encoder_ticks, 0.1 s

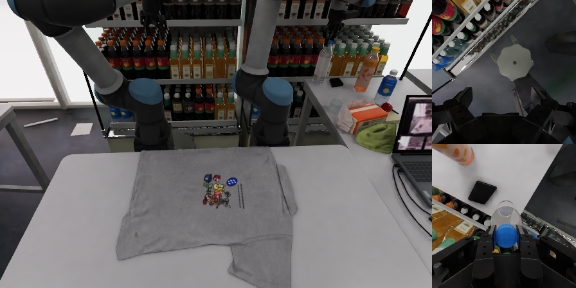R joints -232 -81 97 -106 -90 96, 440 -591 238, 0 0 -100, -53 85 0, 28. L joints -203 -116 116 -88 -91 17, 322 250 304, -4 0 -100, -65 -76 3, 85. Camera -923 15 738, 76 -3 -65, -2 -100 1
-588,1121,3156,842,1024,3145,28,-264,723,3372,1046,1012,2240,85

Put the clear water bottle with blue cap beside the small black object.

-588,1123,3164,834,1025,3145,8,-264,723,3372,1046,1012,2240,85
